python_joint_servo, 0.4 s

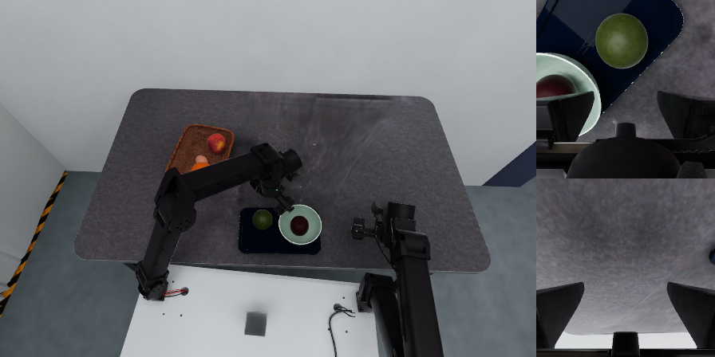R joints -8 37 33 -54 0 0, 185 -331 118, 51 -6 -86, 11 99 0, 88. L joints -49 120 104 -69 -1 -4, 269 -18 103, 5 -6 -100, 73 68 -1, 70. Camera -170 -16 946, 53 2 -85, 5 -100 1
right.servo_j([-0.138, 0.643, 0.580, -0.942, 0.003, -0.006])
right.gripper.move(0.088)
left.servo_j([-0.862, 2.090, 1.814, -1.201, -0.020, -0.074])
left.gripper.move(0.070)

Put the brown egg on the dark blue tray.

left.servo_j([-0.717, 2.024, 1.731, -1.177, -0.035, -0.184])
left.gripper.move(0.071)
